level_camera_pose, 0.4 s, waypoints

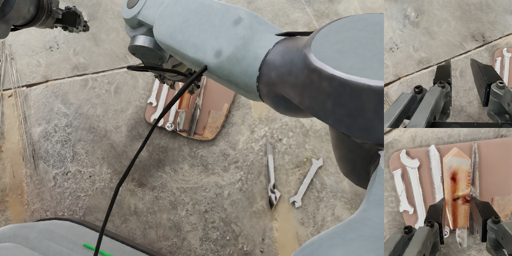R -122 798 234, -2 100 -8, 97 0 -24, 29. L -300 653 324, 6 97 25, 97 0 -23, 22. Camera 855, -13 97 19, 99 13 0
R470700308498600492597500476029 L425663331506597525597500477022

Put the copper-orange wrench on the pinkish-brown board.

R470703308498600492597500476000
